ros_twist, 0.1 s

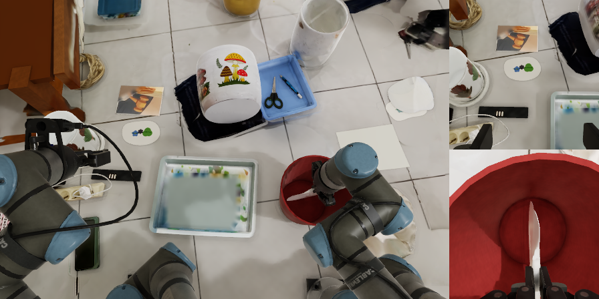R 336 -238 217, 0 0 -100, -97 -23 0, 8. L 373 369 432, 47 0 -89, -1 -100 0, 88. Camera 147 4 1117, 33 4 -94, 2 -100 -4

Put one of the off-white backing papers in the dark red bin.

right_twist: {linear: {x: 0.002, y: 0.000, z: -0.016}, angular: {x: 0.00, y: 0.00, z: 0.00}}
right_gripper: {position: 0.000}
left_twist: {linear: {x: 0.000, y: 0.000, z: 0.000}, angular: {x: 0.00, y: 0.00, z: 0.00}}
left_gripper: {position: 0.088}
